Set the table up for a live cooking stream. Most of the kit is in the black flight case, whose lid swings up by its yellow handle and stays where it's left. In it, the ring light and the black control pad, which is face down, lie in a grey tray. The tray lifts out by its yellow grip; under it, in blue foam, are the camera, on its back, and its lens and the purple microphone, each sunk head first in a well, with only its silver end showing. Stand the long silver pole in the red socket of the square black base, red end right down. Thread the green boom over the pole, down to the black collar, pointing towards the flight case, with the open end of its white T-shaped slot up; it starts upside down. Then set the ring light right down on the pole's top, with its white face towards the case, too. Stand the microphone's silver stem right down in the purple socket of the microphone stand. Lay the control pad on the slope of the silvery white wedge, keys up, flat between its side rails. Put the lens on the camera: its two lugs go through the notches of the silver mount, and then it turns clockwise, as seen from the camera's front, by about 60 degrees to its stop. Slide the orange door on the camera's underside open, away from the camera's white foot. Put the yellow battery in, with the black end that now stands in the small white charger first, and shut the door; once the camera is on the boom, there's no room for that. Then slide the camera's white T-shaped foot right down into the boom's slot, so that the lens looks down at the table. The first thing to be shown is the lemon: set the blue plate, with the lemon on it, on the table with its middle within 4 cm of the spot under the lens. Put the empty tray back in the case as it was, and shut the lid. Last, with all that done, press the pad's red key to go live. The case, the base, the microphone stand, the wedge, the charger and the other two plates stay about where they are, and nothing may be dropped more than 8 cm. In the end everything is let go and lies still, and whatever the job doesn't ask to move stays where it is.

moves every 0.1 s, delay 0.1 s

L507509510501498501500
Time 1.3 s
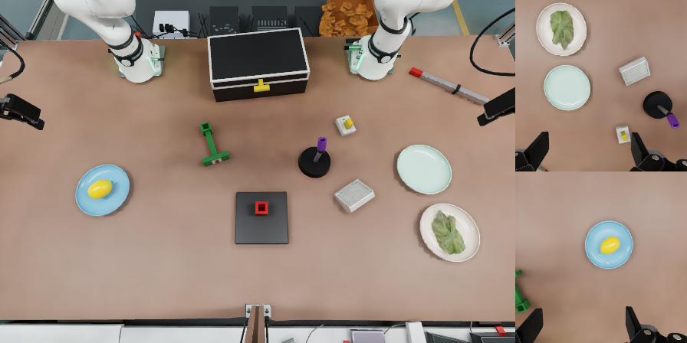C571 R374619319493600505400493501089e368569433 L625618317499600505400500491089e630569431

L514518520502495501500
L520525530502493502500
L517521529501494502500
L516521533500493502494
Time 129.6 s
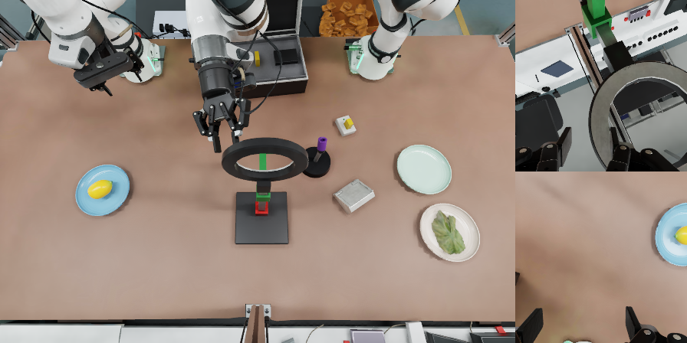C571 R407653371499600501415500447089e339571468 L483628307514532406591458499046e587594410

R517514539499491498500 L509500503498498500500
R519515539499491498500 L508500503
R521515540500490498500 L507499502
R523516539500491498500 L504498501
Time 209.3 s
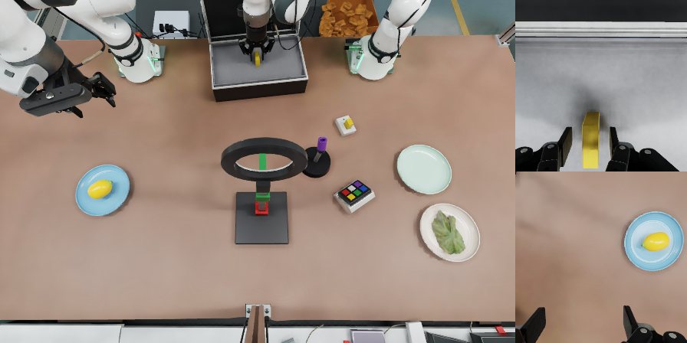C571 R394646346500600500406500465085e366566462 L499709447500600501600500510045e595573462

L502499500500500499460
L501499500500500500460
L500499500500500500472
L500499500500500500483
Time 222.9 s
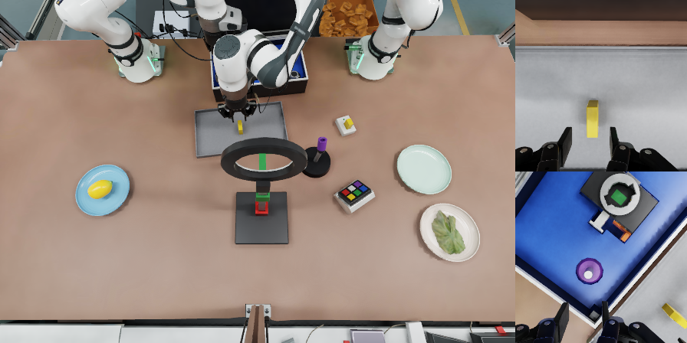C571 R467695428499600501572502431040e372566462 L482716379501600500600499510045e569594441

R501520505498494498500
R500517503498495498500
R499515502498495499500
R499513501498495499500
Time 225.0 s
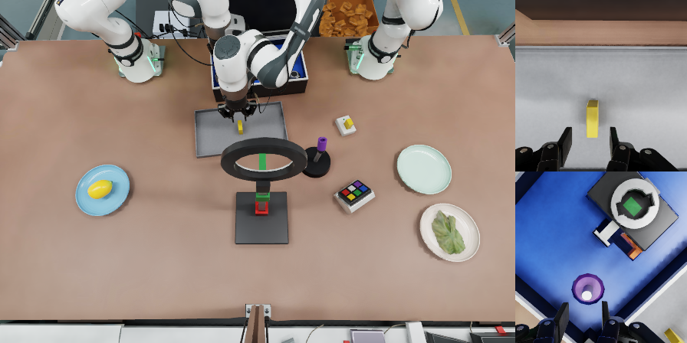C571 R469705431500600500578500437040e379567458 L482716379501600500600499510045e569594441

R498499499
hold
hold
hold
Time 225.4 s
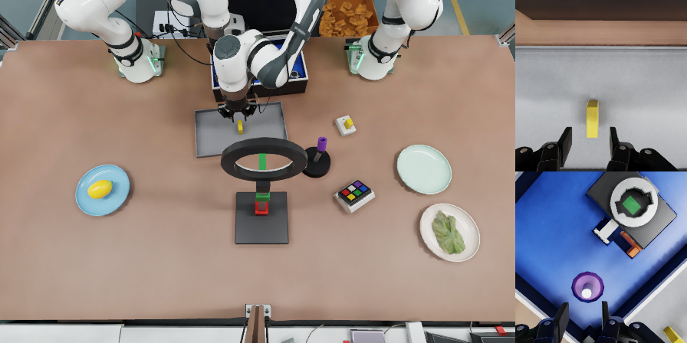C571 R468704430501600499578499437040e378566458 L482716379501600500600499510045e569594441

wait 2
R500512502
R501522503
R502529504
R505528504
R506528505502502500500
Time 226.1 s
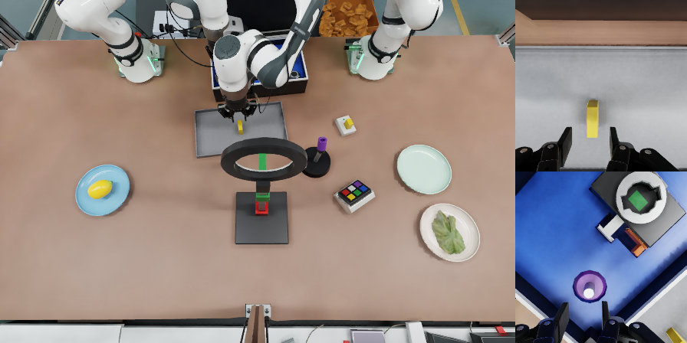C571 R467708430500600499579499439040e380567457 L482716379501600500600499510045e569594441

R508525504502503499500
R508523503502503499500
R507520502501503499500
R506518501501503500500
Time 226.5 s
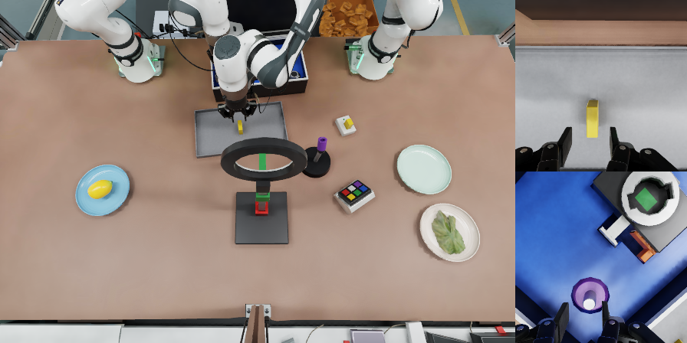C571 R467713431500600500579500439040e384567454 L482716379501600500600499510045e569594441

R505517501501503500500
R505516500501503500500
R506516500501504499500
R506514499501504499500
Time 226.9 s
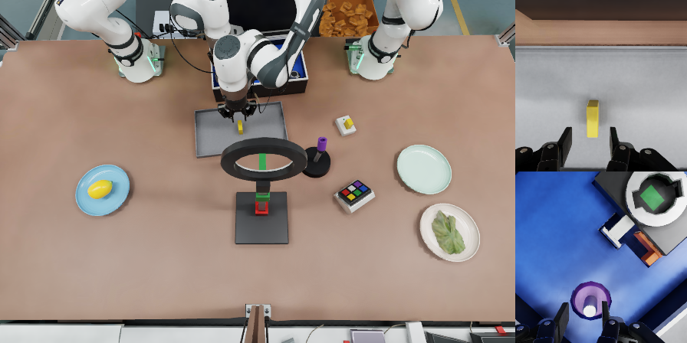C571 R467716431500600500579500439040e386568452 L482716379501600500600499510045e569594441

R506512500501504499500
R505510500501503500500
R505508500501503500500
R506507499501503499500
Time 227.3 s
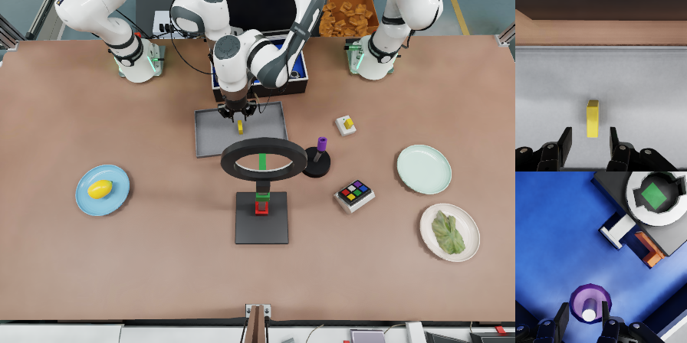C571 R467718431500600500579500439040e387568451 L482716379501600500600499510045e569594441

R506507499501503499500
R505506499501503499500
R504505500
R504503500
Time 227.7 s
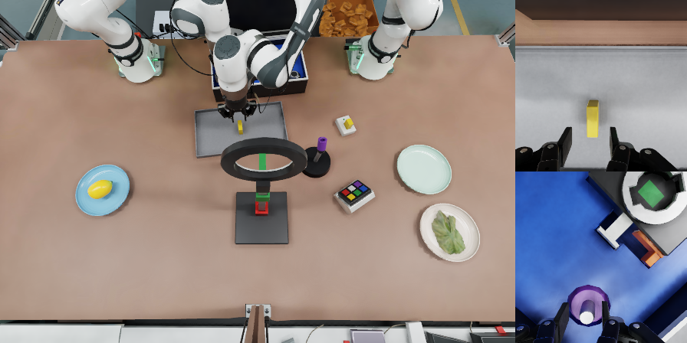C571 R467719431501600500578500437040e388569450 L482716379501600500600499510045e569594441

R504500501
R504499501
R503499501
R502499501
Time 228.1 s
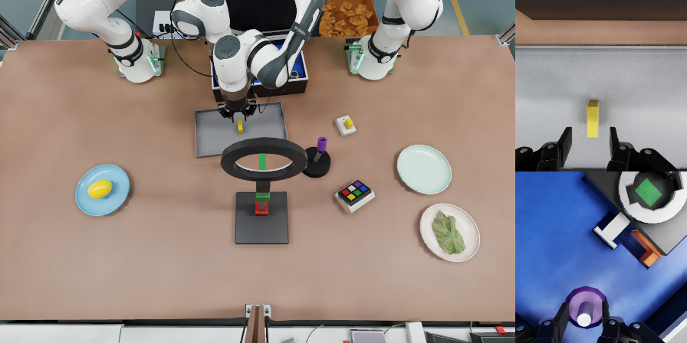C571 R468719431501600501577500437040e389569449 L482716379501600500600499510045e569594441

hold
hold
hold
hold
R499499500500500501460
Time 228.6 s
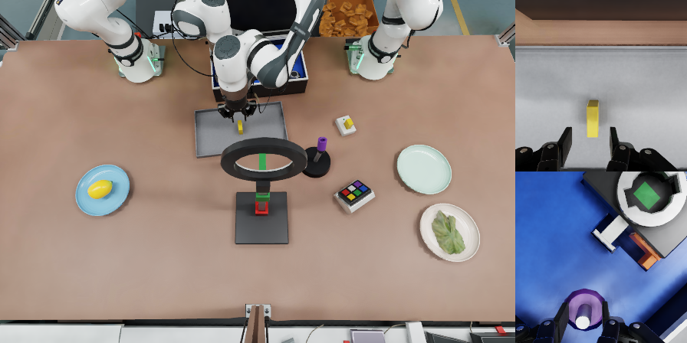C571 R469719431501600501577500437040e390569449 L482716379501600500600499510045e569594441

R499499500500500501460
R499500500500500501462
R497501500500500501478
R498501499500500501484
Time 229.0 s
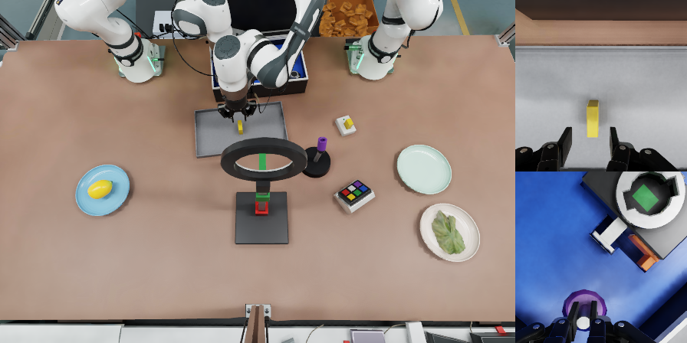C571 R469719431501600501577500437017e389569449 L482716379501600500600499510045e569594441

R498501499500500501484
R498501499500500501484
R498501499
R498501500
R498501500
R498501500
R498501500
R498501500
hold
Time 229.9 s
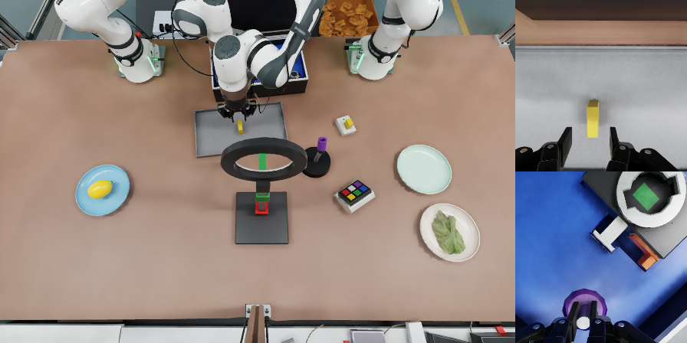C571 R469719431501600500577500437017e389569449 L482716379501600500600499510045e569594441

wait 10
R499488500 L506492498505494502500
R499475500 L511484497511489504500
R500462500 L518475495515484505500
R500450500 L523468496518483506500
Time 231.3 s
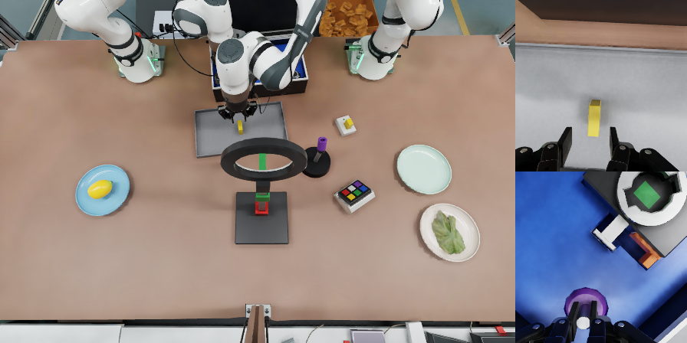C571 R468718431499600501577502436017e389569450 L482715378497600505599502517045e570594439

R500441500499499497490 L525464499519482506505
R500436501498498496490 L526464504519482506505
R501434501499499496490 L525468507518483505506
R502433501500500495490 L524472510516485504500
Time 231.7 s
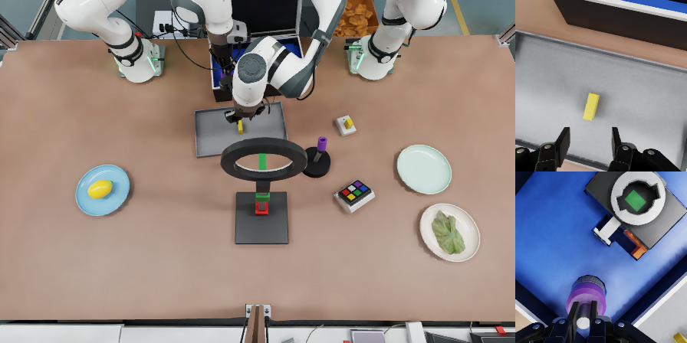C571 R468707430497600502576504435017e381567456 L487706373487597521593505536049e576590433

R505438501501501495490 L521477511514487503500
R511448496506506493490 L521476511515485503500
R515457492511510491490 L522473510517483504500
R518465486516514490490 L524470508519481504500
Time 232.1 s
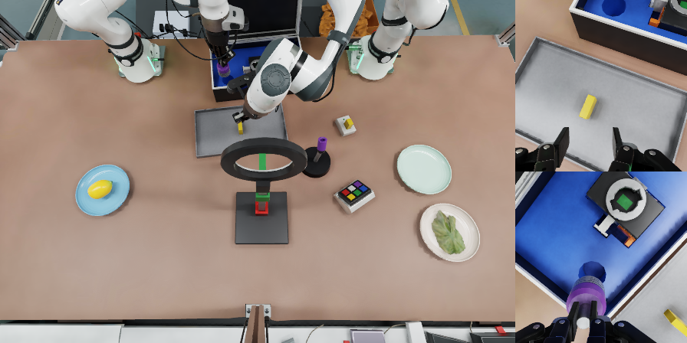C571 R467692428498600505571505430017e373566462 L491698372476591533586505551051e582585430

R520469481518516490490 L527468506520480504500
R521470479518517490490 L527466506521480504506
R524471479518518490490 L527466507521479505506
R526472480519518490490 L526467507520479505507
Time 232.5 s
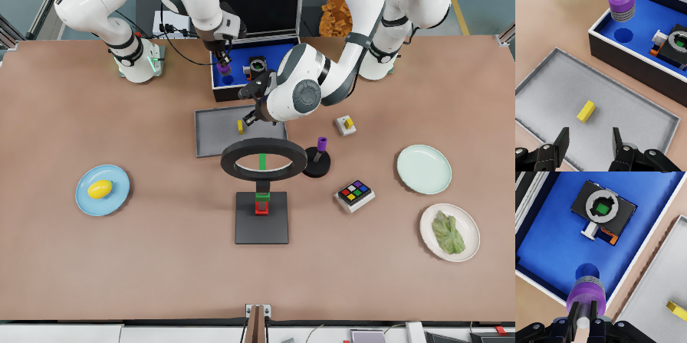C571 R468686422505598520558514420017e372566459 L496691371464583542576500565054e588582428

R527473479519518490490 L527467508520480504500
R528473478519518490490 L526467508521480504500
R528472477518518490490 L526466508521480504500
R528471477518518490490 L526467507521480505500
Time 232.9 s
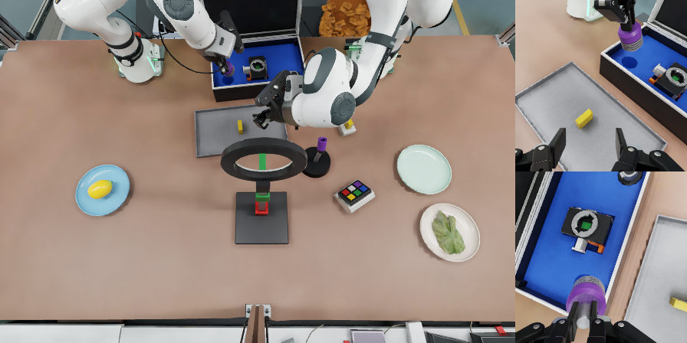C571 R472681414517591538539529412017e375566453 L503681368447571547560491579058e596578427

R528470476518518490490 L526467508521480505500
R528470476518519490490 L525466508522480505506
R527469475518520490490 L525466508522481505506
R527469475518521490490 L525465508522481505507
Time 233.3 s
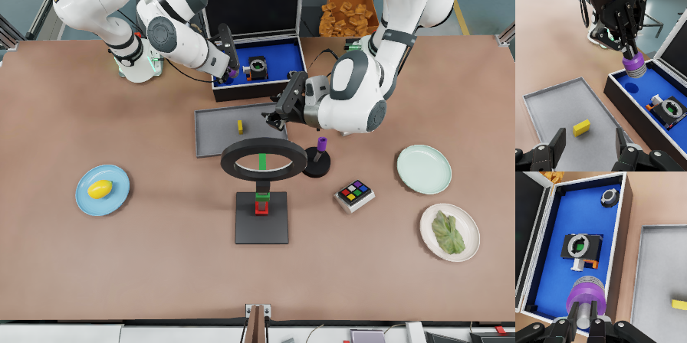C571 R475677408529583548526542413017e377567448 L508674366435559547546482587061e602575427

R527468475517521491490 L525465508522481505500
R527468474517521491490 L524465508522481506500
R527467474517522491490 L524465508522481506500
R526467473518522491490 L524465509522481507500
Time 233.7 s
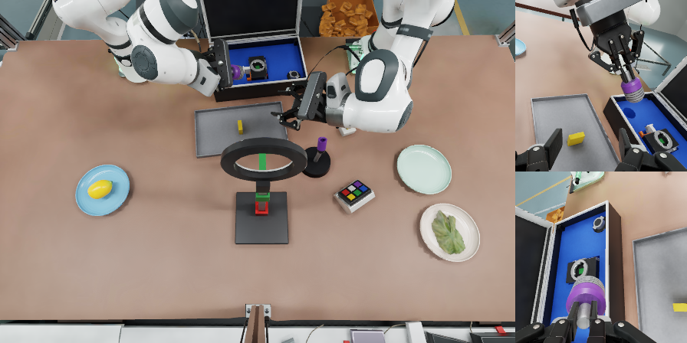C571 R479672400546570554508558419017e379568443 L514664364421545542528467590065e610572430

R525467472518522491490 L524465509522481507500
R524467471518521491490 L524464509522481507505
R524467470517521491490 L525464508522481507505
R524467470517522491490 L524465507522481507507
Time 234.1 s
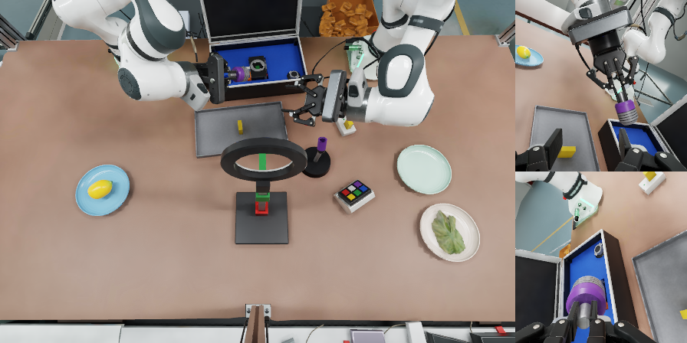C571 R482667393560558555496571429017e380568439 L519656362412533533516454587067e618569433

R524467470517522491490 L524466506522481507500
R523466471517522491490 L518470507521482506500
R522466470518522492490 L513473508519483506500
R520467472516520492490 L493482512515488504500
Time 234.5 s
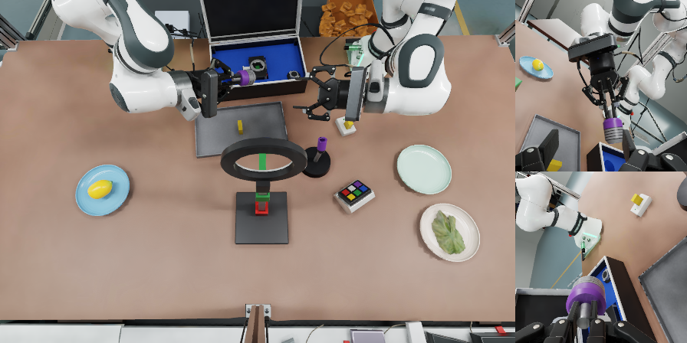C571 R487661384575544549485584448017e380569436 L525647360404520518502438578072e627567439

R518469474515519492490 L476491515511493502500e504498513
R516472477512516493490 L465498517508497501500e493499506
R515471476513518493490 L473502514507499499500
R515470474515520492490 L486504508506499499500
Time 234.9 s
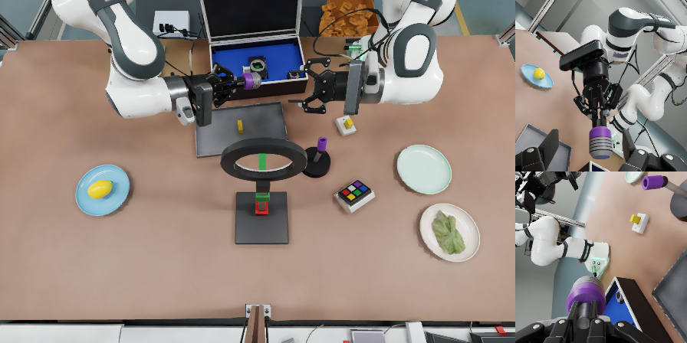C571 R490657378583535543481591462017e381570435 L518644363402515514500434575072e629566443

R512475479510516494490 L498504502505499499500
R510478480510516494490 L502502500504499499500
R510479480509516495490 L501502501504500499500
R511479479509516495490 L500502502504500499500
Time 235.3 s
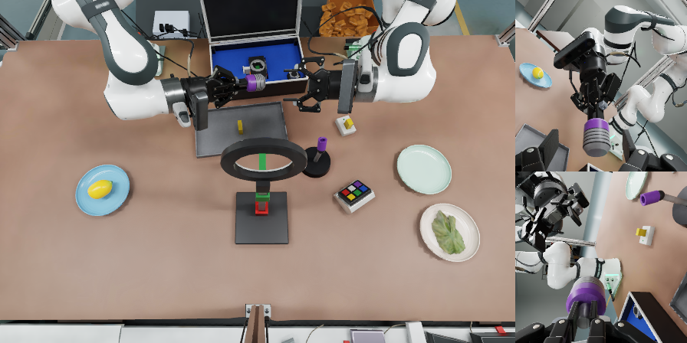C571 R493653373590526535482596478017e380570435 L516644363402515513499433574072e628566443

R508482484506513497490 L500502503503500499500
R507482486505512497490 L499502503
R507482487505511497490 L500502503
R507482488505511497490 L500501502
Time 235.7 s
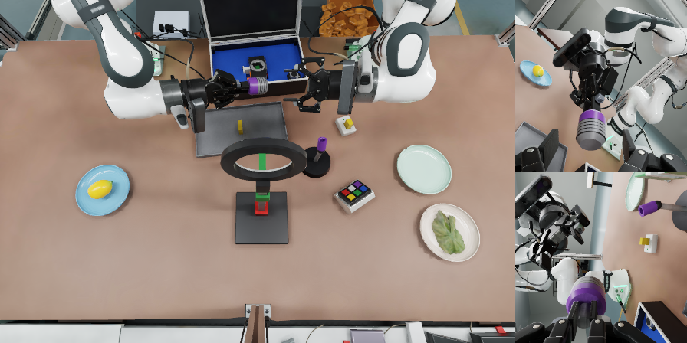C571 R494651369593521528482598488017e380570435 L516644363402515513499431572072e628566443

R507482489504511497490
R507483489504511497490
R507482490504511497490
R507483493503510497490
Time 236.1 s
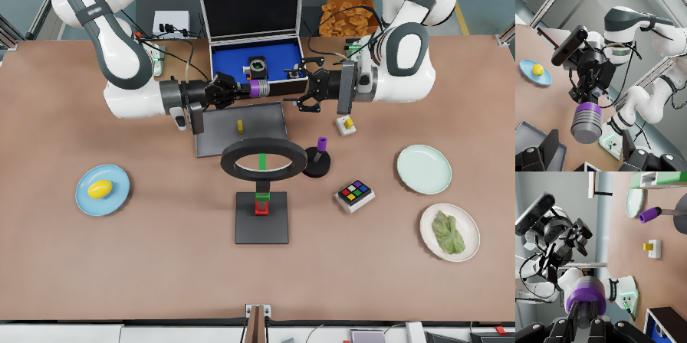C571 R495649366596518523483598495017e380570435 L516645364402516513499430572072e628566443

R506485495501508498490
R504486498500506498490
R504486499499506499490
R504486499499506499490
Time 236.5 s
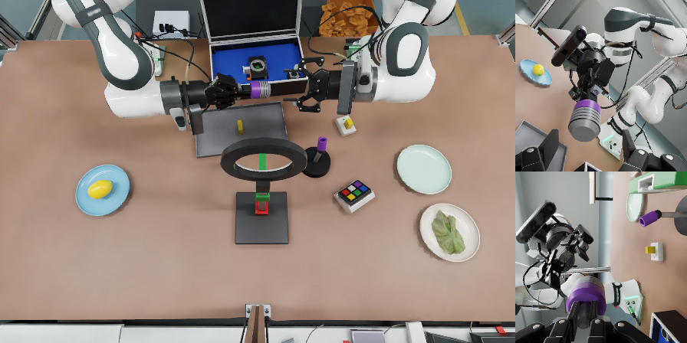C571 R496649364596517521483599498017e381570435 L516645364402516513499430572072e628566443

R504486499499505499490
R502486501499504499490
R500489502
R498493501
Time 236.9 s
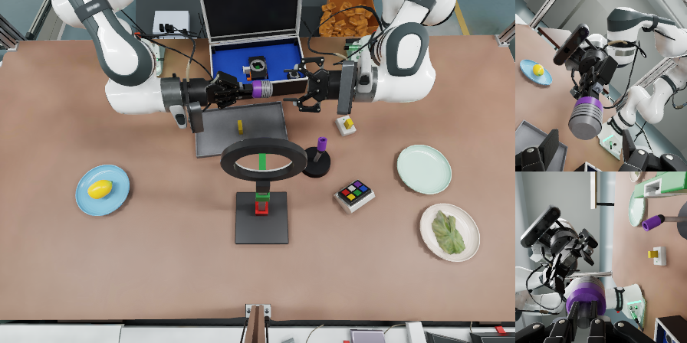C571 R497646364597516517484599498017e380569436 L516645364402516513499430572072e628566443

R499498501
hold
R501502499
R502502499
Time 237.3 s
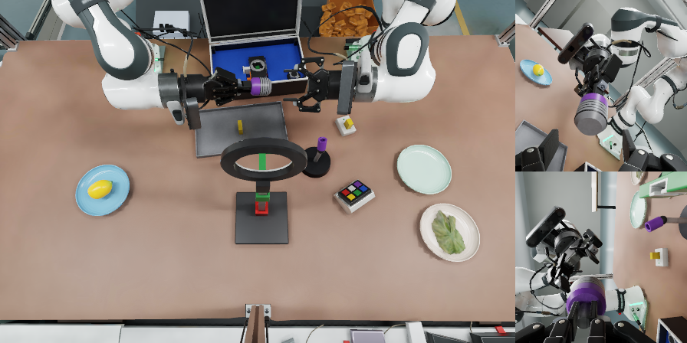C571 R496645364597516516484599498017e379568439 L516645364402516513499430572072e628566443

R502502498
R502502498
R502502498
R502502498
R502502498
R502501498
R501501498
R501500498
R501499498
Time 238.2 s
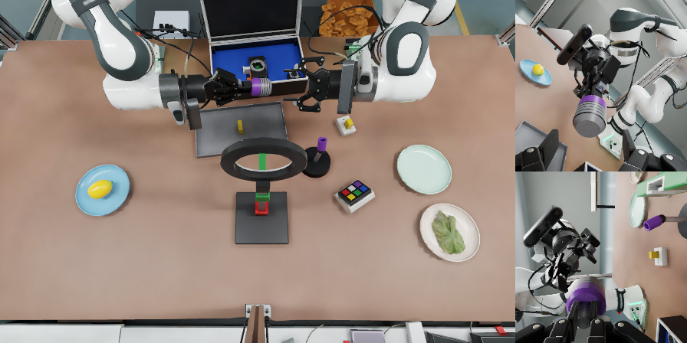C571 R496646365597516516484599498017e379568438 L516644364402516514499431572072e629566443

R501498498
R501498498
R501499498
hold
